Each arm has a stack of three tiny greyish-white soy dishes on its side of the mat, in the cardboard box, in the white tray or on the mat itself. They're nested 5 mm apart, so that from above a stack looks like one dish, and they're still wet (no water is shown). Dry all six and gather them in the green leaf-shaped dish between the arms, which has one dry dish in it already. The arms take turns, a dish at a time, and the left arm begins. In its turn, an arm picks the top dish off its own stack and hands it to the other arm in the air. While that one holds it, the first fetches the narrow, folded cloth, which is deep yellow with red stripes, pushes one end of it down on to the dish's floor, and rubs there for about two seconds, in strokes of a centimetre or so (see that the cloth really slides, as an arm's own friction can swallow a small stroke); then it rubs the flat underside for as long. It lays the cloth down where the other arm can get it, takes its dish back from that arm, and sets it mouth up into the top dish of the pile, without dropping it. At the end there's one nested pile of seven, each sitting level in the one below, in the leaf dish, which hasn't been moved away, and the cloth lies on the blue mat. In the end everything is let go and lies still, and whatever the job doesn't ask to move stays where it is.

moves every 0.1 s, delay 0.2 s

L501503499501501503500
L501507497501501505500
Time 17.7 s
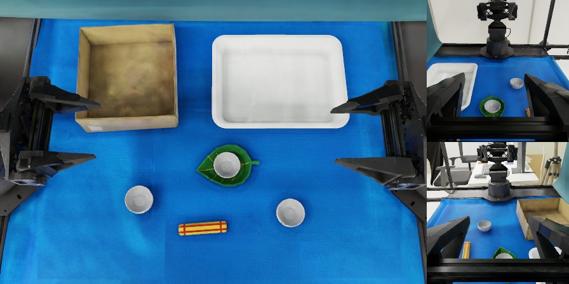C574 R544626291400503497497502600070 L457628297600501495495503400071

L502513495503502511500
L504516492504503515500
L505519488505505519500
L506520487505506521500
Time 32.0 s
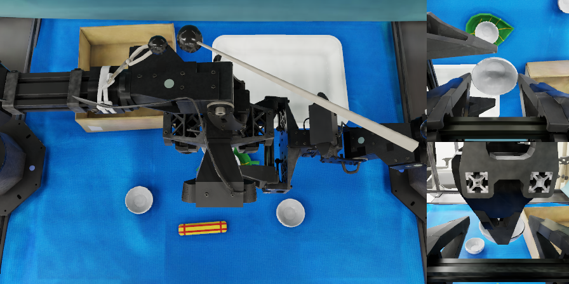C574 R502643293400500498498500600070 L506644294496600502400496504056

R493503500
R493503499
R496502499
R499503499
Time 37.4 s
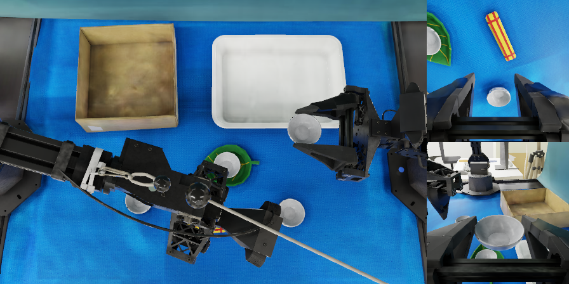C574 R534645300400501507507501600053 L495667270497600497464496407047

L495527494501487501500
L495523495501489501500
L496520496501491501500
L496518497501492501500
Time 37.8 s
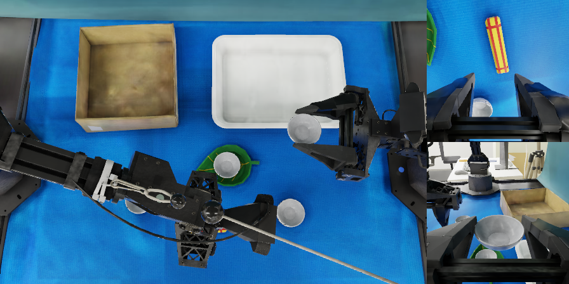C574 R534645300400501507507501600053 L494677268498600496486496401047

L496515497501494501500
L496514496501494500500
L496511498501496500500
L496511498501496501500
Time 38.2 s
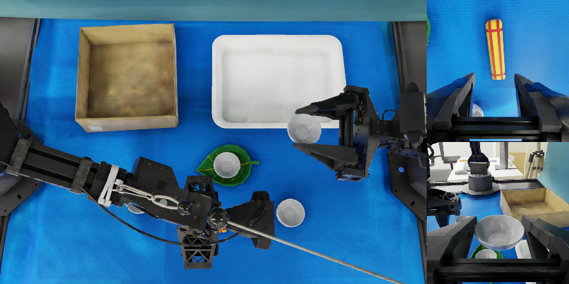C574 R534645300400501507507501600053 L493681267498600496496495400047

L495512498501496501500
L496512498501496501500
L496509498
L496507498
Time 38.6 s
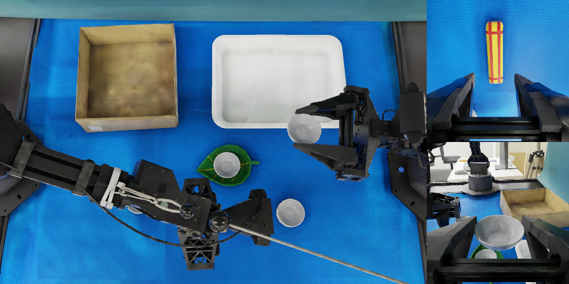C574 R534645300400501507507501600053 L493683267498600495502495400047

L495505498
L495505499
L496504499
L497504499
L497503499
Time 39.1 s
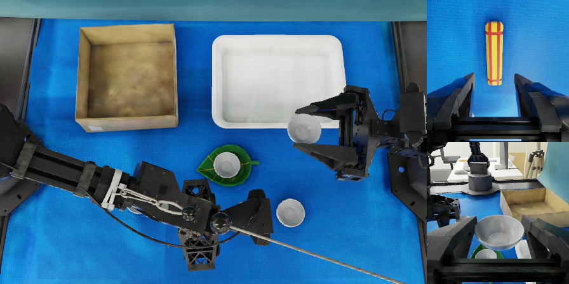C574 R534645300400501507507501600053 L493685267498600495504495400047

L498502500
L499502500
hold
hold
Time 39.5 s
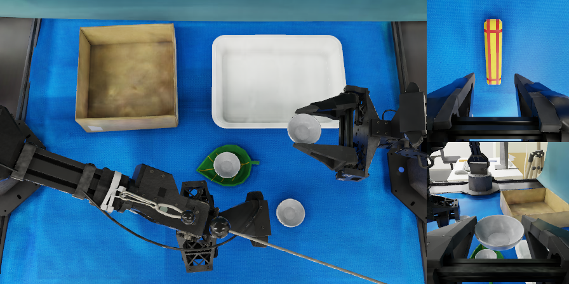C574 R534645300400501507507501600053 L492685266498600496503496400047

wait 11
L500504500
L500508500
L500513500
L498516501
L498515501
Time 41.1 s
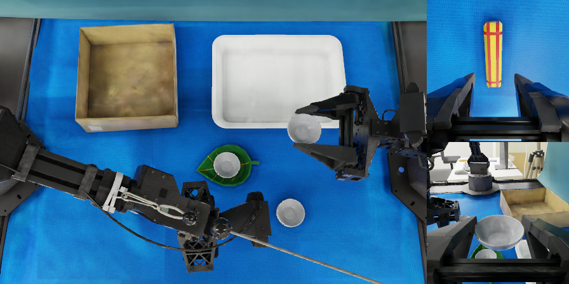C574 R534645300400501507507501600053 L492687266498600496503496400047

L499512501
L499510500
L498507500
L498507500
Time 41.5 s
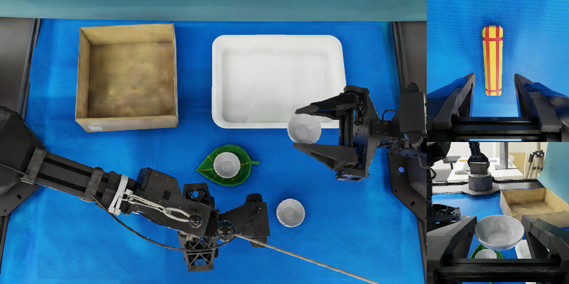C574 R534645300400501507507501600053 L493691266498600496503496400047

L499508500
L498510501
L498506501
L498504501
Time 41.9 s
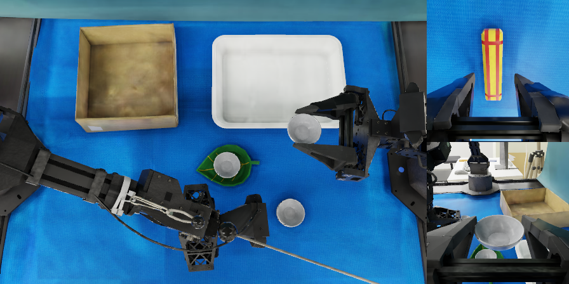C574 R534645300400501507507501600053 L493694266498600496503496400047

L499502501
L498501500
L498501500
L499501501
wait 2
L499501500500501500460
L499500500500501500460
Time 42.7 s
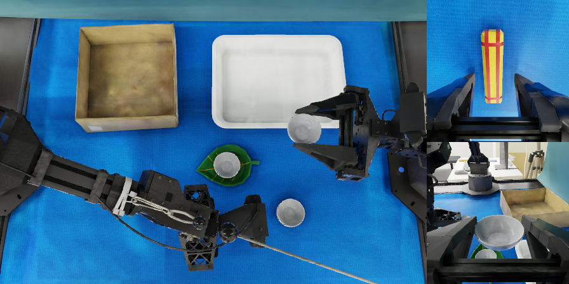C574 R534645300400501507507501600053 L492695266498600496503496400047

L500500500500501500468
L500500500500500500480
L500500500500500500480
L500500500500500500480
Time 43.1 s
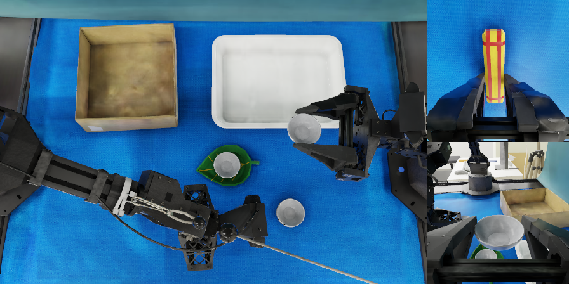C574 R534645300400501507507501600053 L492695266497600496503496400021

L500495500500500499490
L500490500
L502476501498500494490
L505463502496500489490
L509450504495500482490
L512447507494500478490
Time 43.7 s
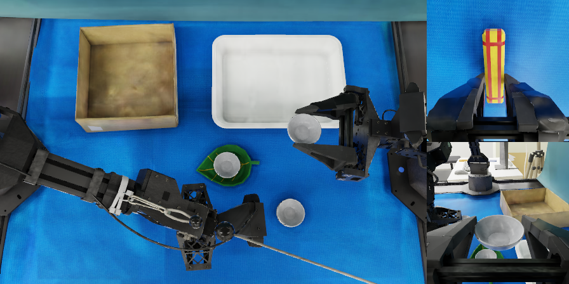C574 R534645300400501507507501600053 L492692267500600496503496400021

L512445509494500476490
L513445510494500476490
L513446511495500476490
L513446510495500476490
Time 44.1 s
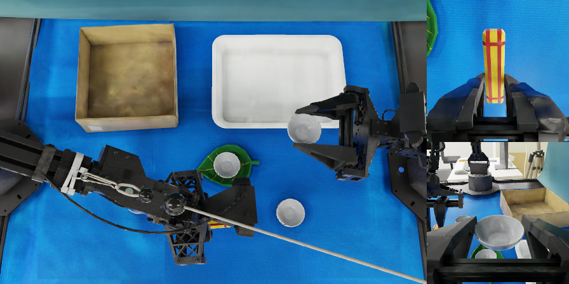C574 R534645300400501507507501600053 L494676269524597489500489401021

L517449513496499476490
L519453517497499476490
L525459523499498476490
L529461527500498475490
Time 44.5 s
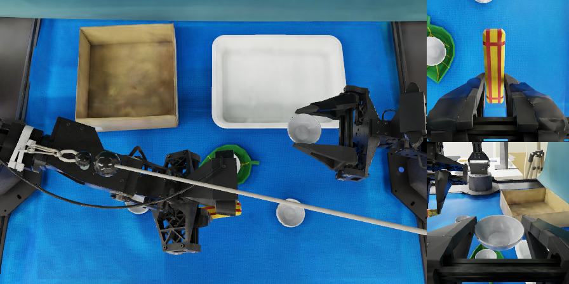C574 R534645300400501507507501600053 L499660272549586485496485401021

L531463529501498475490
L531464530502497475490
L532464531503497475490
L532463530504497474490
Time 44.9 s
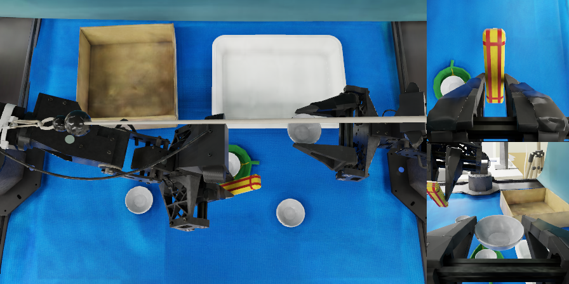C574 R534645300400501507507501600053 L508648281571569486494487401021

L532465530504496475490
L532468530504496475490
L535479528504496477490
L536485525504496479490
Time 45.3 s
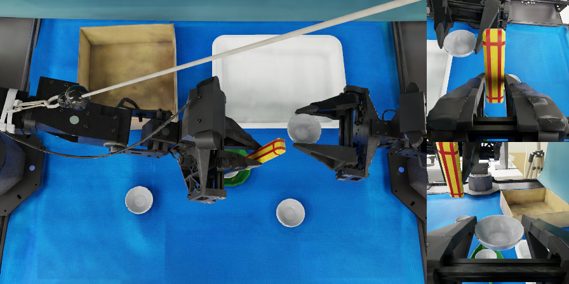C574 R534645300400501507507501600053 L518637291589545492494494400021

L530489518503497483490
L526492514501498486490
L523493512501498488490
L522495511501498489490
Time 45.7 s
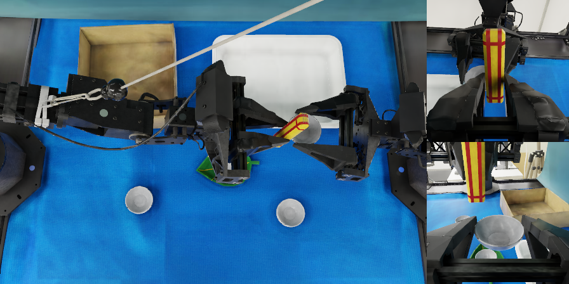C574 R534645300400501507507501600053 L527634298597526497497500400021

L519495509501498490490
L516494509501498492490
L513493507501499493490
L511493508501499494490
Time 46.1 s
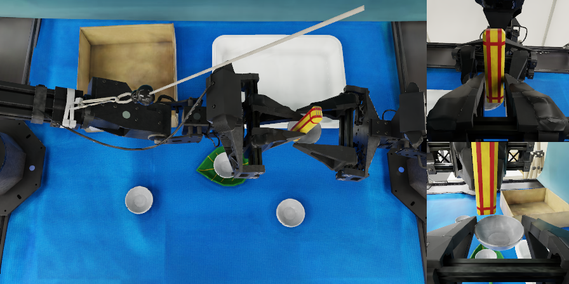C574 R534645300400501507507501600053 L533634301599516498498502400021

L511494507501499494490
L511494507500499494490
L511495507500498494490
L508493505500499495490
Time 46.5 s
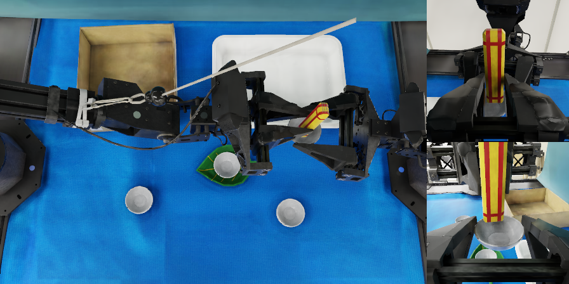C574 R534645300400501507507501600053 L536635302599511499499503400021

L506494505500499496490
L504493503500499497490
L504492503
L503492503
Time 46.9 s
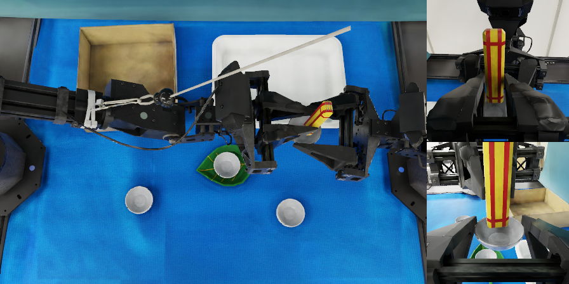C574 R534645300400501507507501600053 L538635303600508500499504400021

L503493503
L502495502
L502498503
L501498501
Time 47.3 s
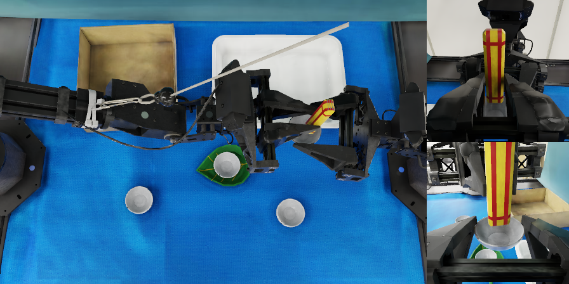C574 R534645300400501507507501600053 L538634303600507500500504400021

hold
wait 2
L498503499
L495507499
L495512499
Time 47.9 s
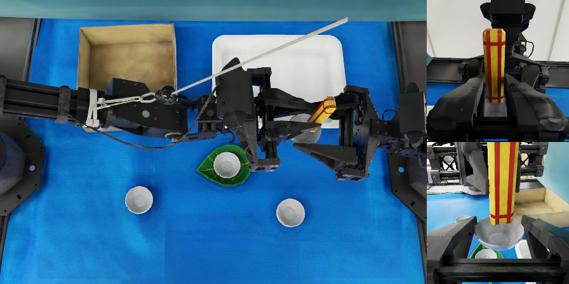C574 R534645300400501507507501600053 L539633304600506501500504400021

L495516498
L496517498
L496517498
L496515498
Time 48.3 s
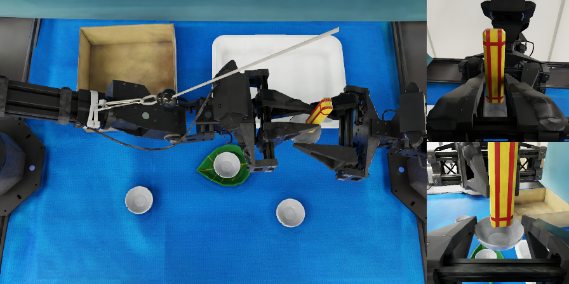C574 R534645300400501507507501600053 L538635304600505501501504400021

L497514498
L497515498
L497515498
L497511498
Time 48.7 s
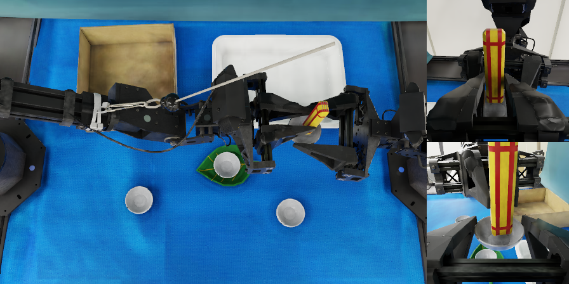C574 R534645300400501507507501600053 L538637304600505501501504400021

L498509498
L498508498
L497506498
L497506498
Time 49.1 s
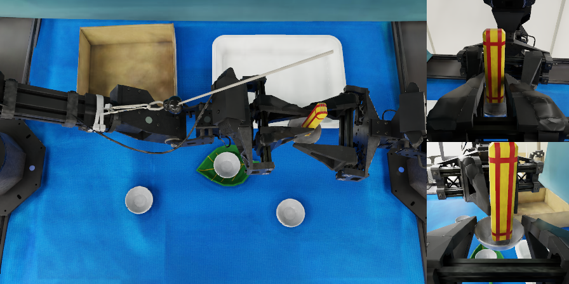C574 R534645300400501507507501600053 L538639304600505501501504400021

L497506498
L498503498
L498503498
L499503498
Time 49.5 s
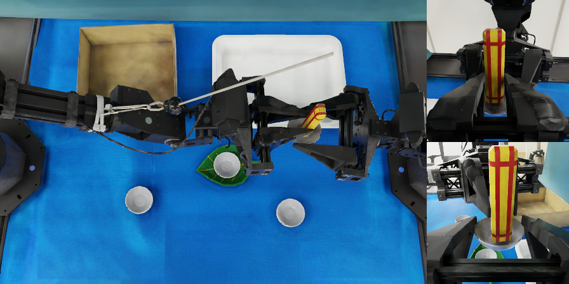C574 R534645300400502507507501600053 L538640304600505501501504400021

L499503499
L499503499
L499503500
hold
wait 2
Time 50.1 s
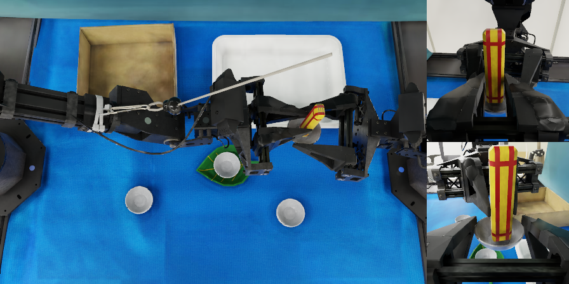C574 R534645300400502507507501600053 L537640304600505501501504400021

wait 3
L496500499
L491500499
L496501499
L504501499
L509501499
L512500499
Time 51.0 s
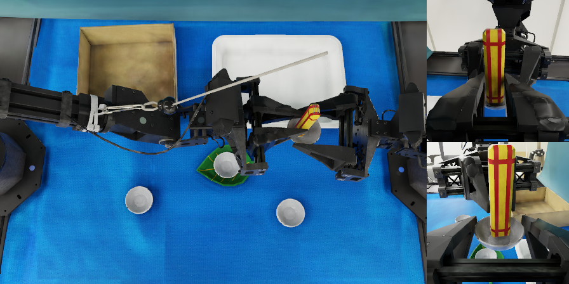C574 R534645300400502507507501600053 L535640304600506501501503400021

L506501499
L499502498
L495500498
L492500498
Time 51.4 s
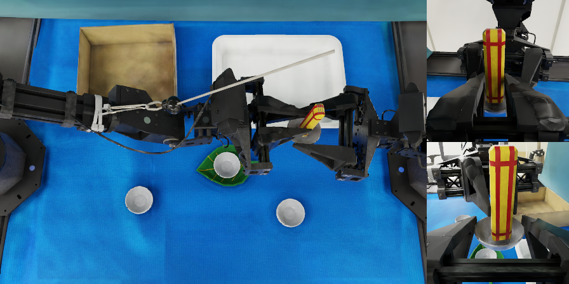C574 R534645300400502507507501600053 L537640304600506501501503400021

L498501498
L504500498
L509502499
L512501499
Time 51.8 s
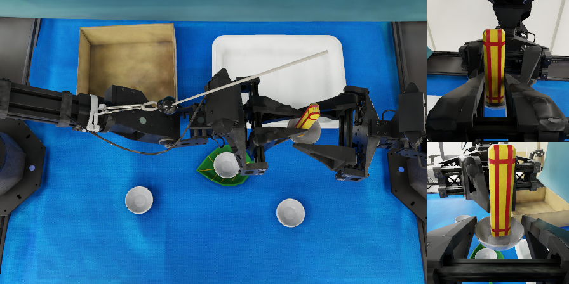C574 R534645300400502507507501600053 L535640304600506501501503400021

L507501498
L500501497
L495501498
L492502498
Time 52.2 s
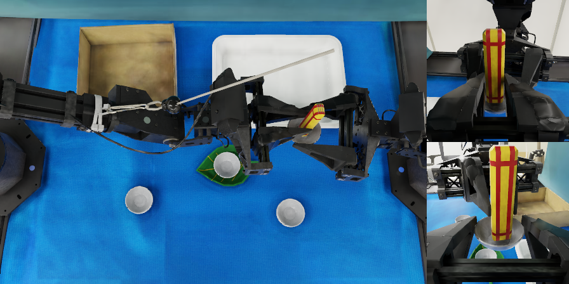C574 R534645300400502507507501600053 L537640304600506501501503400021

L497501498
L504501498
L509501498
L512501498
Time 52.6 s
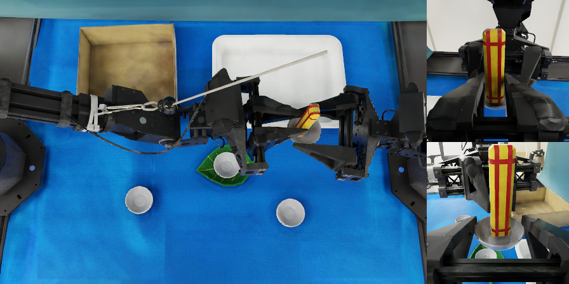C574 R534645300400502507507501600053 L535640304600506501501503400021

L506501498
L500501498
L495501498
L492501497
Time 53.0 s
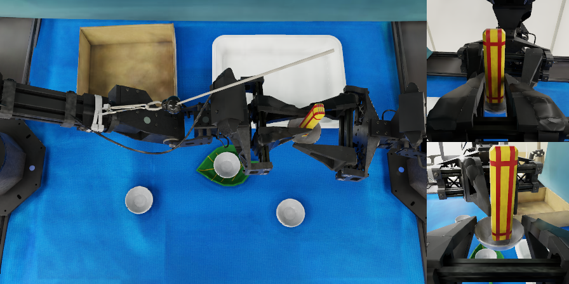C574 R534645300400502507507501600053 L537640304600506501501503400021

L493486498
L496472498
R500500499518499498490 L494462499
R500503500535500495490 L492454499
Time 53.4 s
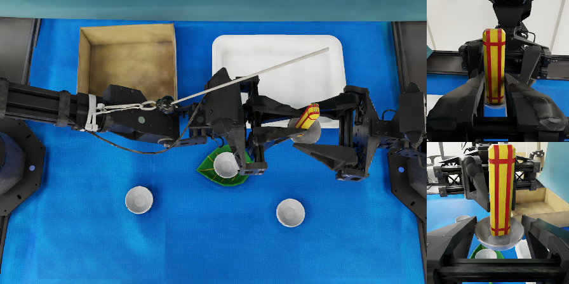C574 R534645300400501507507501600053 L535640304600507501501503400021

R500503500550500493490 L492456500500501496490
R500504500557500491490 L493462500500501495490
R499505500560500491490 L495470501501500495490
R500506500560500490490 L497477502500499495490
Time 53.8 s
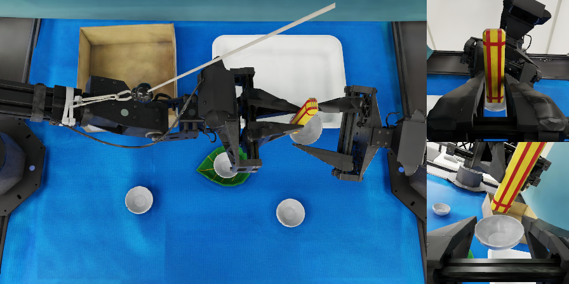C574 R535643300400501508507453588053 L532632303599510500500503400021

R499506499560500490490 L498483502500499496490
R499506499560500490490 L499486502501500497490
R500507500559501490490 L500486501501500497490
R499506499559500491490 L500486502500500496490
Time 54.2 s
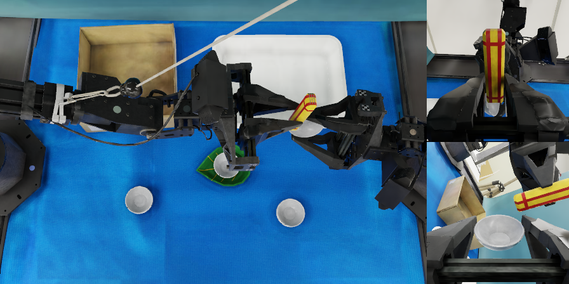C574 R534644299401503512500404527053 L531629303600509500500503400021

R499506499559500490490 L501486502500500496490
R500506499560500490490 L503487502500500497490
R500507499560500490490 L506492502
R500507499560500490490 L509495502
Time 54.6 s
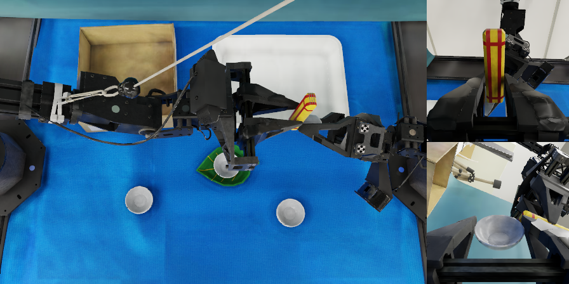C574 R534644299401501515491414450053 L530627303600508500499503400021

R500507499558500490490 L513501501
R500508499556501490490 L515508502
R500508500534501493490 L514512501
R500508499513500496490 L511512500
